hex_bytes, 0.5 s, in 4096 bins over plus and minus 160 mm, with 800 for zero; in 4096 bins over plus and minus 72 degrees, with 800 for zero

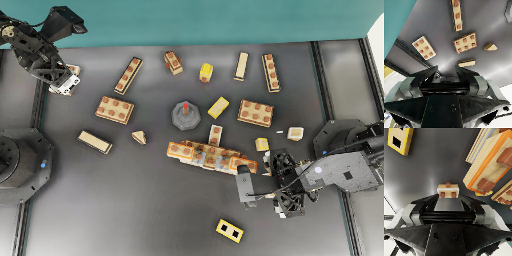R 221 659 53, 2 100 1, -15 0 99, 60. L -314 558 292, 0 100 2, 78 1 -63, 50. Camera 704, 1 96 29, 100 -1 0

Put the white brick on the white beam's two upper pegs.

7F480B80A8007FB804FBB8008008008008008002D0
